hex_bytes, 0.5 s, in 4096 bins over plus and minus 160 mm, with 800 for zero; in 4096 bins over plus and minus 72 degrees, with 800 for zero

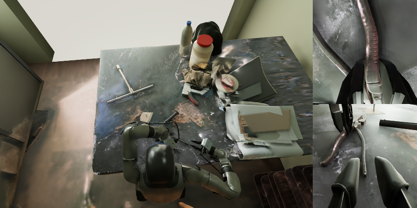R 193 992 277, -86 23 46, 47 0 88, 19. L 44 1028 299, 18 98 -2, -80 13 -59, 16. Camera 1045, -1 88 48, 100 1 0

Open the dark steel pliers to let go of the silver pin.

7FB8027FC800800800C867E77F37F98067F4801FFF
